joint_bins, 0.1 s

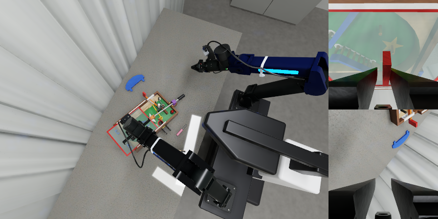R joints -11 63 30 -5 -6 45, 327 -284 217, 77 1 -64, 51 59 62, 28. L joints -14 127 84 -16 -1 12, 509 128 108, 50 -10 -86, 40 91 12, 18. Camera 303 190 962, 11 -26 -96, -92 -39 0

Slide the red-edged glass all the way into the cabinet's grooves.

128 128 128 128 128 128 84 127 128 127 129 127 127 51
